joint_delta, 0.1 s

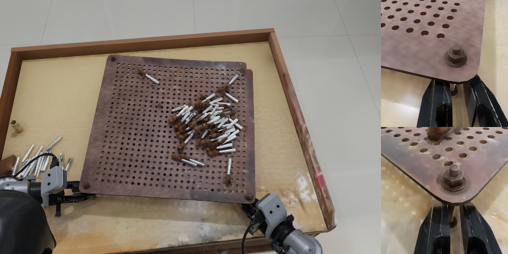R joints 12 -61 -17 35 53 -16 78, 213 -348 23, 73 59 -35, 63 -78 0, 11. L joints -78 81 -98 -28 -65 -8 -14, 231 14 31, 20 -89 -40, -98 -21 -2, 13. Camera -49 -223 788, 52 1 -86, 1 -100 0

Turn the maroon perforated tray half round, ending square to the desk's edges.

R462492511527513510481489 L510482485461510508484498
